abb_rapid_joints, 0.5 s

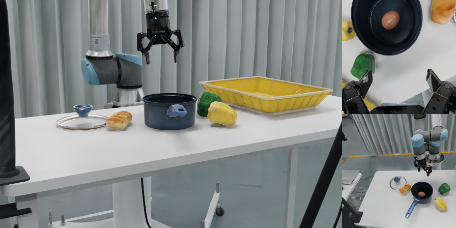R joints 121 -94 -97 -77 95 40, 504 181 185, -4 10 -99, -15 -98 -9, 88. Camera 1914 269 342, -97 -4 -23, -4 100 0
MoveAbsJ [121.5,-94.2,-97.4,-76.6,95.3,40.1], vmax, fine, tool0;
g_MoveTo 88.4;

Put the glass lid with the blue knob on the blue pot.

MoveAbsJ [106.1,-98.5,-96.1,-75.1,93.1,16.9], vmax, fine, tool0;
